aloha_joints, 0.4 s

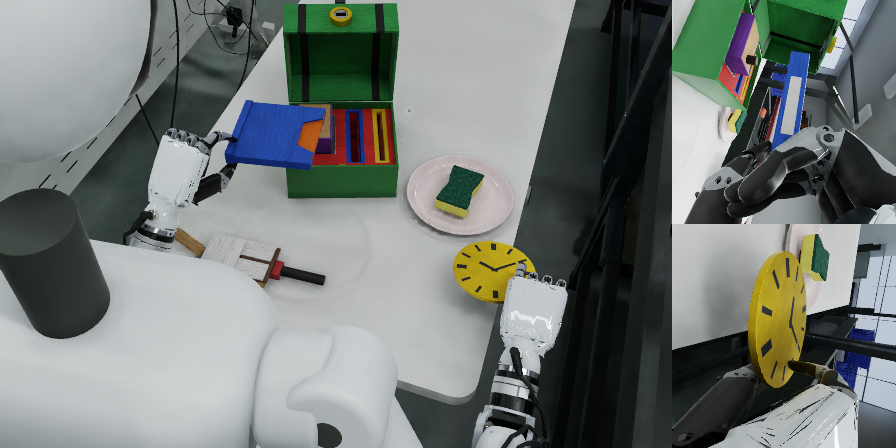R joints 16 -26 -2 -88 62 6 -44, 396 -409 67, 87 -4 -49, 49 -3 87, 8, tips 10 112 189, 8 153 198, -6 116 148, -24 121 145, -43 126 152. L joints -17 20 -47 -96 -60 24 49, 457 41 196, 70 -70 -11, 21 6 98, 21, tips 36 107 188, 39 161 196, 43 120 148, 60 122 142, 74 130 132. Camera -249 -266 938, 62 13 -77, 21 -98 0
[-0.302, 0.341, -0.814, -1.669, -1.039, 0.415, 0.852, 0.22, 0.036, 0.107, 0.188, 0.039, 0.161, 0.196, 0.043, 0.120, 0.148, 0.060, 0.122, 0.142, 0.074, 0.130, 0.132, 0.273, -0.457, -0.043, -1.539, 1.091, 0.106, -0.772, 0.08, 0.010, 0.112, 0.189, 0.008, 0.153, 0.198, -0.006, 0.116, 0.148, -0.024, 0.121, 0.145, -0.043, 0.126, 0.152]

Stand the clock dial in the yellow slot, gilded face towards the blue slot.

[-0.302, 0.341, -0.814, -1.669, -1.039, 0.415, 0.852, 0.00, 0.036, 0.107, 0.188, 0.039, 0.161, 0.196, 0.043, 0.120, 0.148, 0.060, 0.122, 0.142, 0.074, 0.130, 0.132, 0.240, -0.490, -0.001, -1.632, 1.199, 0.171, -0.677, 0.00, 0.010, 0.112, 0.189, 0.008, 0.153, 0.198, -0.006, 0.116, 0.148, -0.024, 0.121, 0.145, -0.043, 0.126, 0.152]
